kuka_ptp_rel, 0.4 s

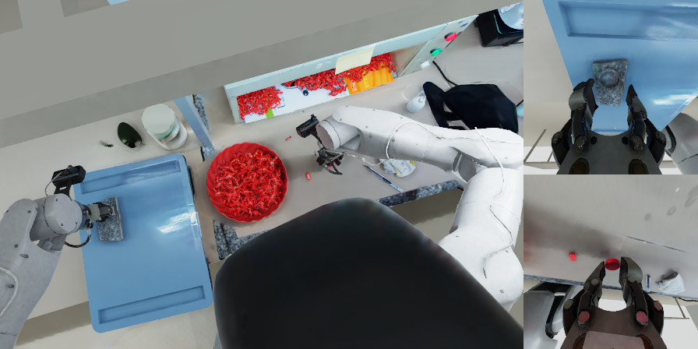R joints -30 -36 5 -95 -11 33 71, 318 -269 30, -14 -1 -99, 19 -98 -1, 25. L joints -5 -20 16 -97 -5 17 -61, 407 381 173, 10 -3 -99, -13 -99 1, 53. Camera 192 16 1040, 17 -7 -98, -39 -92 0

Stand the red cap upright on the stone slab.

R: PTP_REL {A1 -5.16, A2 12.27, A3 3.82, A4 -11.06, A5 3.93, A6 -12.79, A7 -15.43}
R: GRIP(18.6)
L: PTP_REL {A1 2.03, A2 3.73, A3 -3.12, A4 -7.88, A5 -14.29, A6 2.73, A7 5.24}
L: GRIP(47.6)
